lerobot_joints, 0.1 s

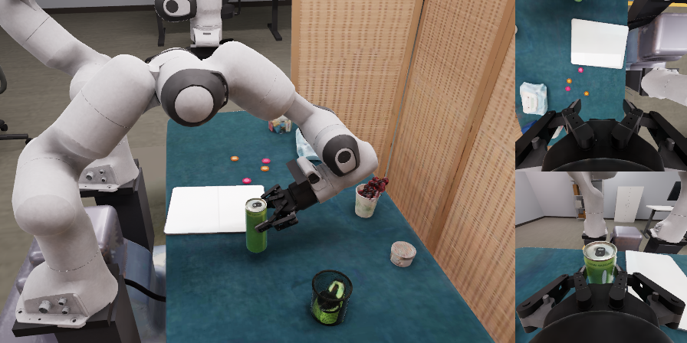R joints 14 46 -3 -86 5 68 134, 426 -155 125, -89 -12 -44, -14 99 3, 52. L joints 0 -39 1 -154 -1 112 45, 323 248 308, -5 -2 -100, -100 -1 5, 85. Camera 320 -956 831, 11 82 -57, 99 -13 0
{"right_j1.pos": 13.7, "right_j2.pos": 46.1, "right_j3.pos": -3.4, "right_j4.pos": -86.1, "right_j5.pos": 4.7, "right_j6.pos": 68.4, "right_j7.pos": 134.5, "right_grip.pos": 62, "left_j1.pos": -0.5, "left_j2.pos": -39.4, "left_j3.pos": 0.8, "left_j4.pos": -153.8, "left_j5.pos": -0.7, "left_j6.pos": 111.7, "left_j7.pos": 44.6, "left_grip.pos": 100}

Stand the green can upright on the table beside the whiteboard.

{"right_j1.pos": 13.1, "right_j2.pos": 46.6, "right_j3.pos": -4.3, "right_j4.pos": -87.4, "right_j5.pos": 3.5, "right_j6.pos": 68.5, "right_j7.pos": 134.5, "right_grip.pos": 15, "left_j1.pos": -0.5, "left_j2.pos": -39.4, "left_j3.pos": 0.8, "left_j4.pos": -153.8, "left_j5.pos": -0.7, "left_j6.pos": 111.7, "left_j7.pos": 44.6, "left_grip.pos": 100}
